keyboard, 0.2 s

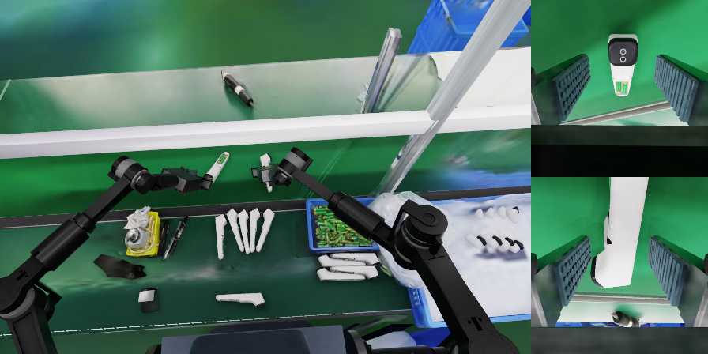R -4 1170 647, -13 82 55, -98 -1 -22, 49. L -230 1120 584, 25 84 49, -89 0 46, 56. Camera 1194, 0 89 46, 100 1 0

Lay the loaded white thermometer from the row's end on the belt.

R> d1 r7 s7 z2
